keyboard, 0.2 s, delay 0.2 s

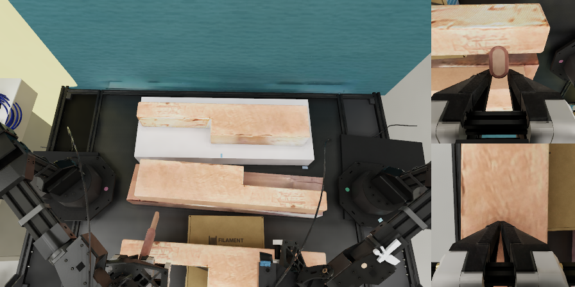R 115 756 -48, -50 87 2, 6 1 100, 0. L -168 690 -18, -1 96 28, -100 -3 6, 18. Camera 915, 0 94 35, 100 0 0

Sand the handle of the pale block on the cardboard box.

R> f1 L> d35 f1 s2 k1 x18
